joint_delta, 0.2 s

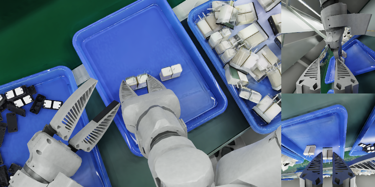R joints 18 -7 -133 -112 -21 -46 63, 558 -19 68, 61 -16 -78, 29 95 4, 43. L joints 20 51 113 -57 -7 -67 19, 556 60 146, 37 -92 -7, -60 -19 -77, 67. Camera 416 63 767, 17 -11 -98, -54 -84 0

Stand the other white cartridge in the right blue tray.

R501499501499500500500457 L496499506500501500503499
